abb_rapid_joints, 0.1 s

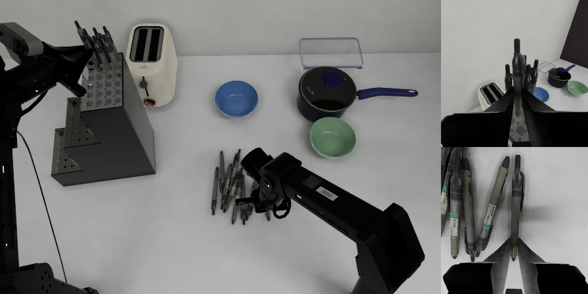R joints 36 102 71 -57 2 30, 261 -113 12, 0 0 -100, 11 -99 0, 10. L joints 12 93 106 -32 50 15, 454 260 400, 75 -62 -24, -63 -77 1, 10. Camera 0 0 902, 44 1 -90, 0 -100 -1
T_ROB_R: MoveAbsJ [36.3,101.8,70.7,-56.7,2.0,30.4], vmax, fine, tool0;
T_ROB_R: g_MoveTo 9.6;
T_ROB_L: MoveAbsJ [11.9,92.5,105.5,-32.0,49.6,15.0], vmax, fine, tool0;
T_ROB_L: g_MoveTo 9.7;

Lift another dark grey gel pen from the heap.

T_ROB_R: MoveAbsJ [36.0,101.4,70.9,-57.3,2.0,30.1], vmax, fine, tool0;
T_ROB_R: g_MoveTo 0.0;
T_ROB_L: MoveAbsJ [11.8,91.9,104.7,-31.4,49.4,15.2], vmax, fine, tool0;
T_ROB_L: g_MoveTo 0.0;
